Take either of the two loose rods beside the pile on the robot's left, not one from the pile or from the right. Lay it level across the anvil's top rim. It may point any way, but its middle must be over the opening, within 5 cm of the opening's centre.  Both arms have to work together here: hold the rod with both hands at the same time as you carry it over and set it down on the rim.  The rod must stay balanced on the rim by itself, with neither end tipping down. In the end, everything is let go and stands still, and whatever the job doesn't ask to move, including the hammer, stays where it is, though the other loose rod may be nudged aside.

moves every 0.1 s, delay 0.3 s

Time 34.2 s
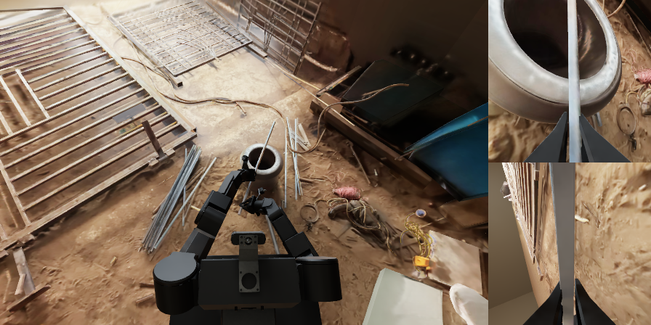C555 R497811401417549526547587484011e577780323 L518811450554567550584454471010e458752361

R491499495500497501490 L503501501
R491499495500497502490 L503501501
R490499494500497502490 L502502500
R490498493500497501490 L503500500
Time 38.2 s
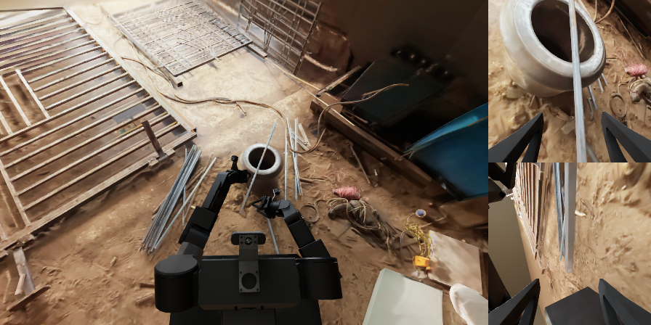C555 R515800394416548525546587486059e592777313 L505795439556565551583454467059e441768345

R512491502 L486504492
R513492503 L487505492
R513492503 L487505492
R512492503 L487505492
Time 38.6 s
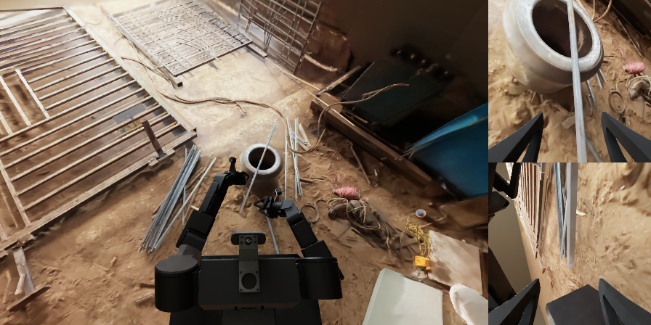C555 R517798393416548526546588486059e594776312 L502794436557564551582454466059e438770342

R510492503 L489506493
R509493504 L491506495
R508494504 L492506496
R508495504 L493507496
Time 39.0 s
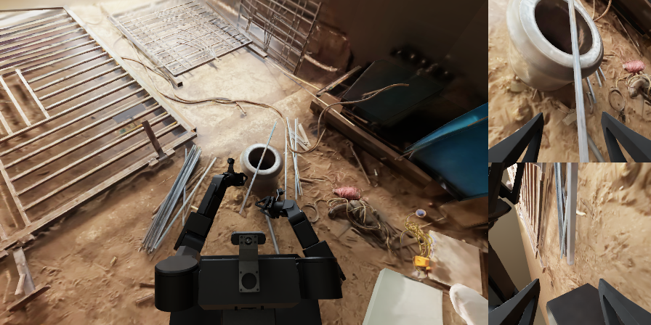C555 R519797393416548526546587486059e595776312 L500793434557564551582454466059e437770340

R508495504 L492507497498498499500
R507497503 L492507496498498499500
R503498502 L493508496
R501499501 L493508496
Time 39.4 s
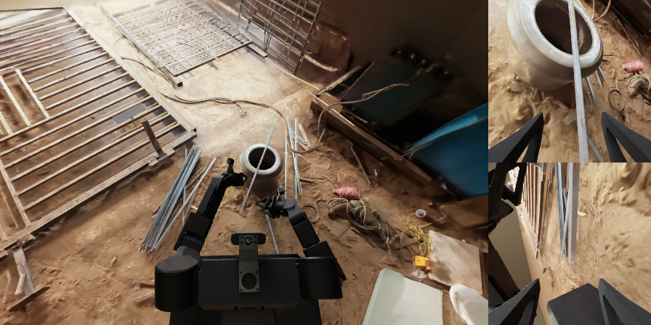C555 R520796393416548526546588486059e596775312 L499793434557564552582454466059e436771340

R501498501 L493508496
R501499501 L493508496
L493508496
L494506498
L497501500
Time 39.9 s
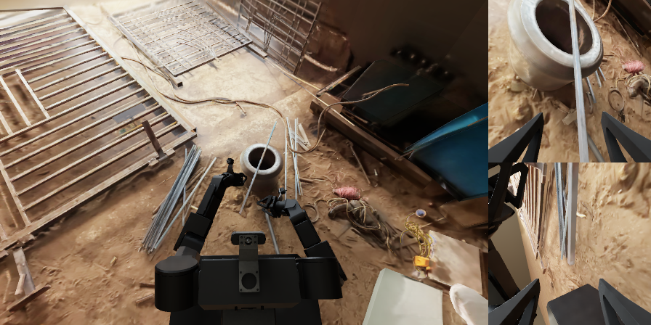C555 R521795393417548527546588486059e596775312 L499793433557564552582454467059e436771339

L499500500
hold
hold
hold
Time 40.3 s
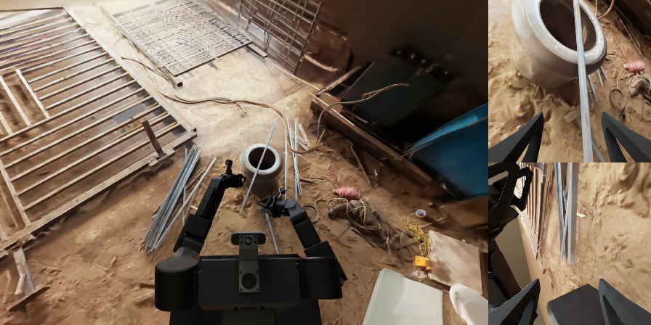C555 R521795393417548527546588486059e596775312 L498795433557565551582453468059e436772338

hold
hold
hold
hold
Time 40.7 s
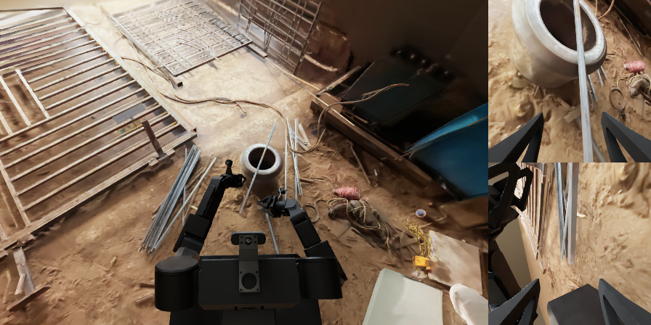C555 R521795393417548527546588486059e596775312 L498795433557565551582453468059e436772338

hold
hold
hold
hold
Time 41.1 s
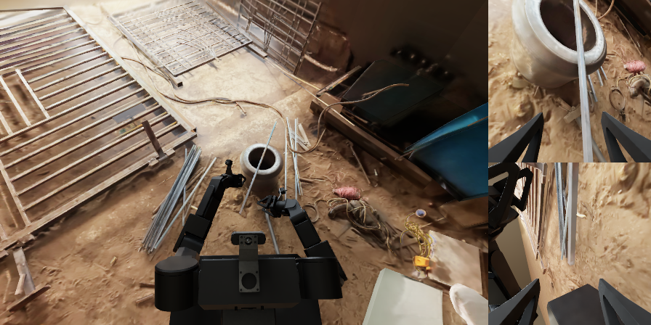C555 R521795393417548527546588486059e596775312 L498795433557564551582453468059e436772338

hold
hold
hold
hold
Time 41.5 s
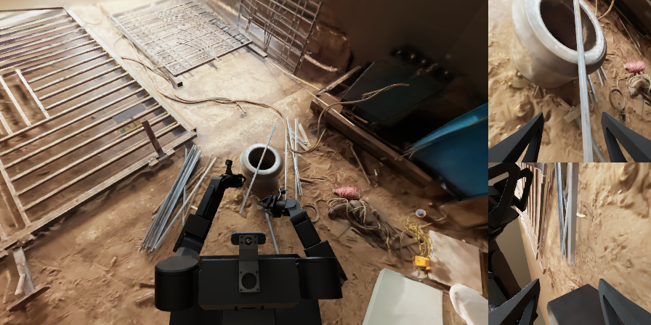C555 R521795393417548527546588486059e596775312 L498795433557564551582453468059e436772338

done
